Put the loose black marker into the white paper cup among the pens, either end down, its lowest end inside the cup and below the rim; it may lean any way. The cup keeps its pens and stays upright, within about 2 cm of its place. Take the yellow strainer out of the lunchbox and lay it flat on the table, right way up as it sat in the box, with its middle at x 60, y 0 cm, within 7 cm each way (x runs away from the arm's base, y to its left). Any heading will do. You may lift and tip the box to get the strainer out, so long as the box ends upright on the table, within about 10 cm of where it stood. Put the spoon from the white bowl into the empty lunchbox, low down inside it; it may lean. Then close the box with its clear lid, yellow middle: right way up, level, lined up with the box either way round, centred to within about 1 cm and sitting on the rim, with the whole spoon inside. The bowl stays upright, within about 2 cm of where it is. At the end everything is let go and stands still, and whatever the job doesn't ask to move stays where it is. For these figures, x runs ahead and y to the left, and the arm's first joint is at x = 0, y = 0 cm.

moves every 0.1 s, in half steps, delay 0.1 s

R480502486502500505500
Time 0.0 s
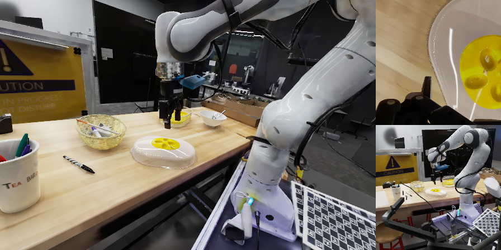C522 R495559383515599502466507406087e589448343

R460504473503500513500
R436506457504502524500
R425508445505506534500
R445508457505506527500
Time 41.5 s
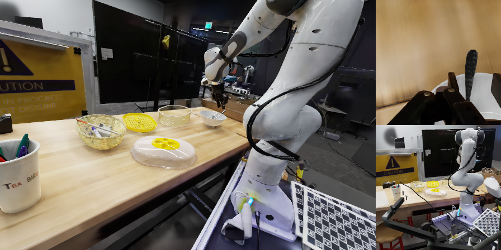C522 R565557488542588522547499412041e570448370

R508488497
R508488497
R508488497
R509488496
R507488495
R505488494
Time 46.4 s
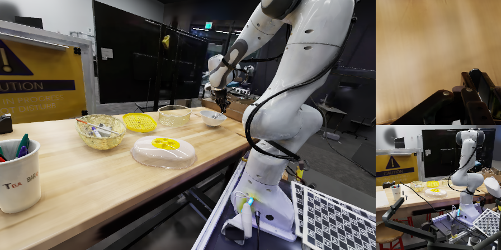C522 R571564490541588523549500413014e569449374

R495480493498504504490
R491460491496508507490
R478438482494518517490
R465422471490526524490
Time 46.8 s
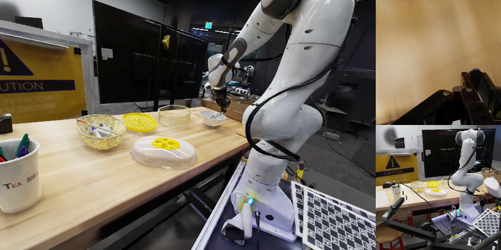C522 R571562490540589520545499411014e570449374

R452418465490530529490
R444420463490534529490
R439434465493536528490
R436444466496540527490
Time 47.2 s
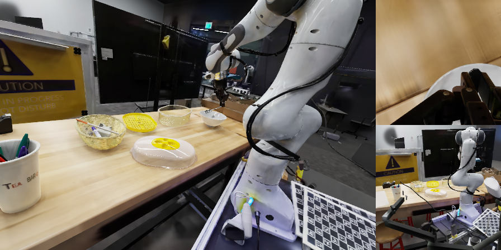C522 R564552485530595508528500404014e570448370

R435458470497544523490
R432466471498548521490
R430474474502550519490
R429480476503550517490
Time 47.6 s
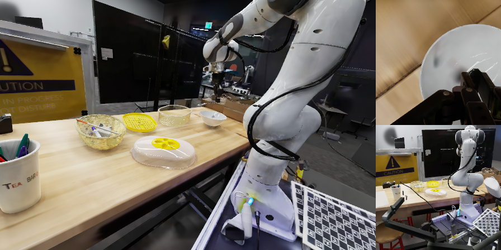C522 R554547481520598500505499400014e570448369

R429488476504552515490
R428492478504552515490
R430498479503552513490
R430502479504554511490
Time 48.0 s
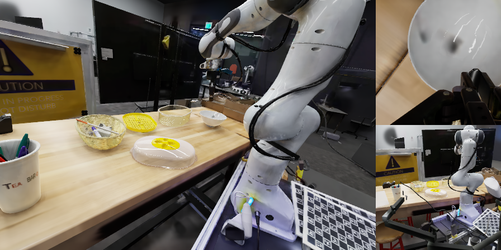C522 R542546477511599497479500402014e569448369

R431508481504554509490
R430516483505554507490
R430522483505554507490
R431528486507554508490
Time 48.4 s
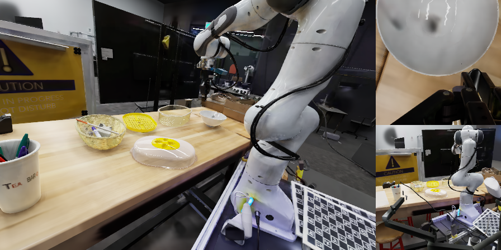C522 R531548473507600495453499412014e568448369

R432534489508554506490
R435536488510554507490
R435538488510554507490
R436538486510554507490
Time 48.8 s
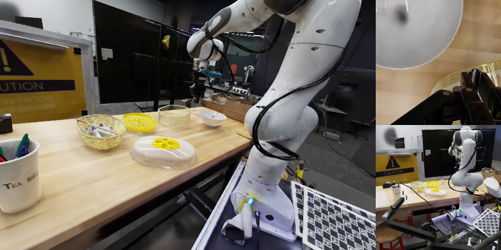C522 R520552470503600496431500428014e566448370

R436540486510556507490
R438540485511556505490
R438542485509556504490
R438544485509554504490
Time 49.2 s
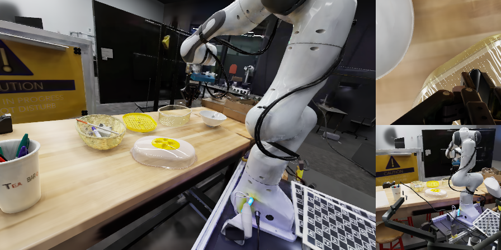C522 R509558467501600499413500450014e563449371

R440544486511554505490
R443546485511554505490
R445548484512554504490
R447548485513552502490
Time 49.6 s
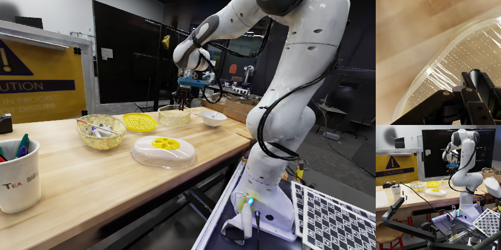C522 R499565464500600502403500477014e560450373

R466552492511538501490
R484554501509522500490
R501550507507512499490
R508544511507506499490
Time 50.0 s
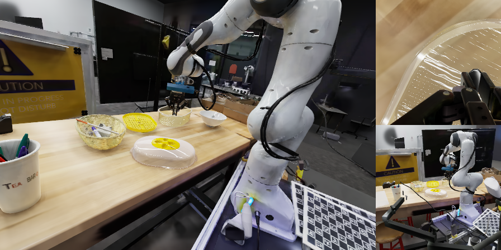C522 R492573461499600504400499496014e557451375

R510536512508502497490
R510528512508500497490
R508520511507500499490
R509518509507498499490
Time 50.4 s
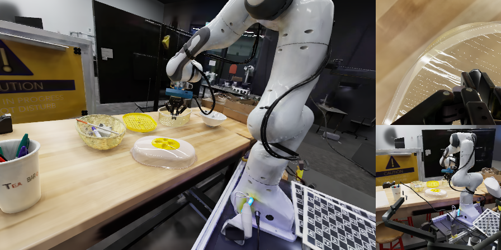C522 R492579461500600504400500498014e555452378

R509518509507498499490
R509518509507498499490
R509516509507498499490
R509510509507498499520
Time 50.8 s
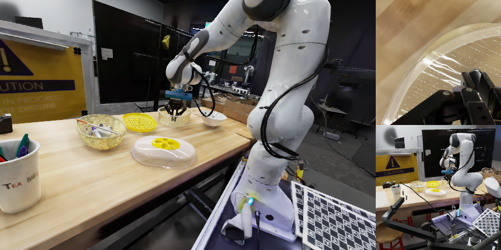C522 R492582461499600504400499498014e554453379

R509504509507498499520
R510502507507498499520
R510500507507498499512
R511500505
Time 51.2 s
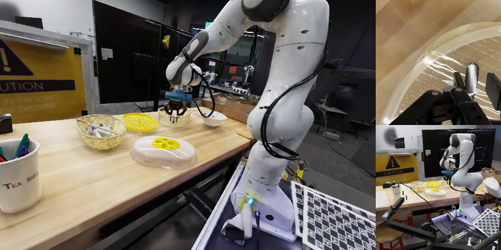C522 R492583462499600505400499498032e554453380

R510498503
R508496502
R506494501
R504494500
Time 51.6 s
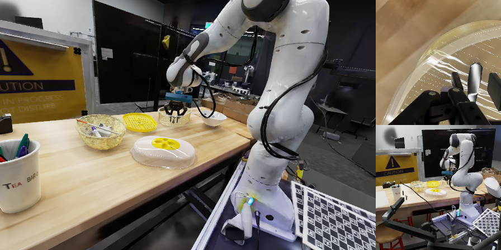C522 R493583462500600507400500497034e554453380

R504494500
R503496499
hold
hold
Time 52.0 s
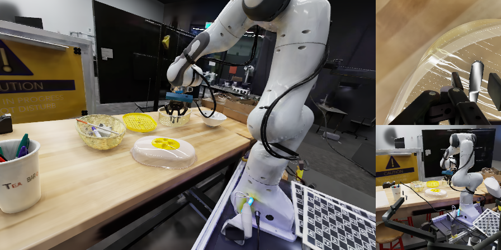C522 R493583462500600507400500497034e554453379

hold
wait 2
R500474500
R500448500
R495426487
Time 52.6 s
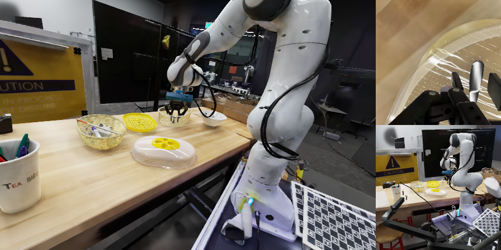C522 R493581462499600507400500497034e555453378

R492412476
R484406447496500498505
R475404420494500499505
R473422402492500498500
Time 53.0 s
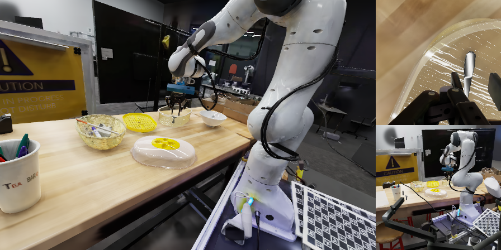C522 R493570460500600508400500497037e559450372

R479440394493500501500
R488464407493502501500
R494482403492502503500
R497492398490502502500
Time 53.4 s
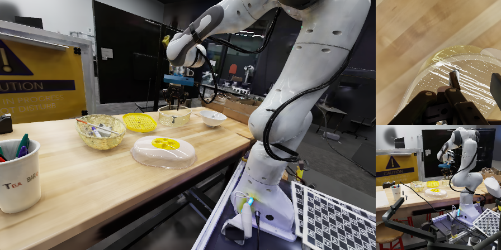C522 R490560448501600508400501497039e564447362

R497498389490502502500
R495498411492502503500
R497500407494502504500
R497502403494502504500
